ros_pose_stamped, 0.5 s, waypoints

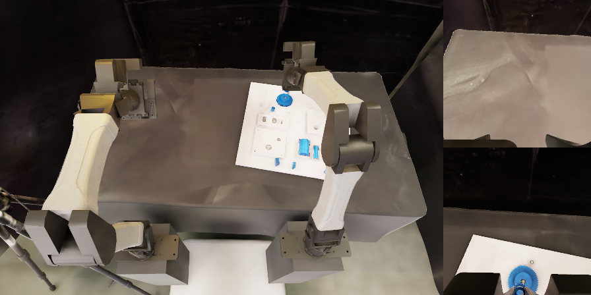R 520 -222 106, 74 -1 -67, -1 -100 0, 12. L 333 248 212, 72 0 -69, 0 -100 0, 73. Camera -145 14 821, 51 0 -86, -1 -100 -1
right_pose: {position: {x: 0.5197, y: -0.2217, z: 0.1064}, orientation: {x: 0.913, y: -0.006, z: 0.407, w: 0.001}}
right_gripper: {position: 0.0121}
left_pose: {position: {x: 0.3334, y: 0.2478, z: 0.2124}, orientation: {x: 0.920, y: 0.002, z: 0.392, w: 0.000}}
left_gripper: {position: 0.0732}

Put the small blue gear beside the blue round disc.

right_pose: {position: {x: 0.5708, y: -0.2499, z: 0.0932}, orientation: {x: 0.917, y: 0.002, z: 0.399, w: 0.003}}
right_gripper: {position: 0.0000}
left_pose: {position: {x: 0.3333, y: 0.2477, z: 0.2120}, orientation: {x: 0.920, y: 0.002, z: 0.391, w: 0.000}}
